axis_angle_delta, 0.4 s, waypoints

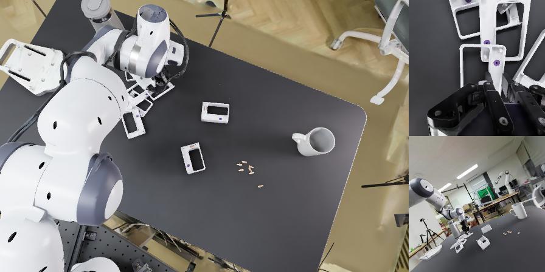R 667 181 25, -17 7 -98, 37 93 1, 21. Camera 400 -163 964, 18 9 -98, 47 -88 0

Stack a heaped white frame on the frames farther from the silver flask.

position: 0.2 -0.1 1.8; rotation: 0.12 -0.34 0.93 1.0; gripper: 0.0
